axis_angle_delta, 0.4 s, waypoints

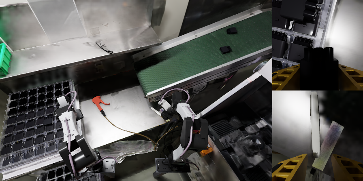R 328 -215 50, 23 24 -94, 72 -69 -1, 37. L 257 395 128, 27 22 -94, 54 -84 -4, 50. Camera -117 21 983, 57 -2 -82, -1 -100 2

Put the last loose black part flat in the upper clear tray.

right position: -0.1 0.2 -0.2; rotation: 0.54 0.67 0.51 0.5; gripper: 3.6
left position: -0.8 4.5 1.2; rotation: -0.06 -0.27 -0.96 13.1; gripper: 0.8
